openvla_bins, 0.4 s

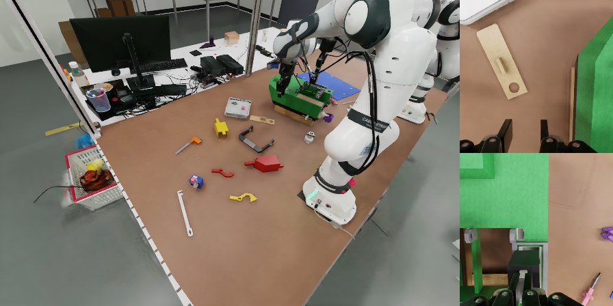R 527 -496 1185, -7 66 75, 57 -59 57, 8. L 289 -333 1113, -3 71 70, 59 -55 59, 32. Camera 752, 7 -67 -74

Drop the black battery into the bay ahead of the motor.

128 128 128 128 128 128 0 104 148 134 131 104 101 93
